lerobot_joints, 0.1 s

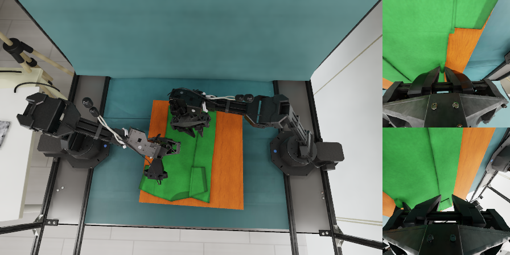R joints -12 38 -33 17 112 89, 33 -30 145, -36 -39 -85, -5 -90 44, 27. L joints -11 8 22 22 65 73, 5 107 90, 35 0 -94, 7 100 2, 11. Camera -225 -14 959, 33 1 -94, 3 -100 0
{"right_j1.pos": -11.7, "right_j2.pos": 37.6, "right_j3.pos": -32.5, "right_j4.pos": 16.6, "right_j5.pos": 112.0, "right_j6.pos": 89.1, "right_grip.pos": 44, "left_j1.pos": -11.2, "left_j2.pos": 8.0, "left_j3.pos": 22.2, "left_j4.pos": 22.1, "left_j5.pos": 65.0, "left_j6.pos": 73.2, "left_grip.pos": 18}

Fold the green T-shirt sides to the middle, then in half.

{"right_j1.pos": -12.2, "right_j2.pos": 32.2, "right_j3.pos": -27.2, "right_j4.pos": 16.7, "right_j5.pos": 106.0, "right_j6.pos": 86.6, "right_grip.pos": 44, "left_j1.pos": -11.2, "left_j2.pos": 8.0, "left_j3.pos": 22.2, "left_j4.pos": 22.1, "left_j5.pos": 65.0, "left_j6.pos": 73.2, "left_grip.pos": 0}
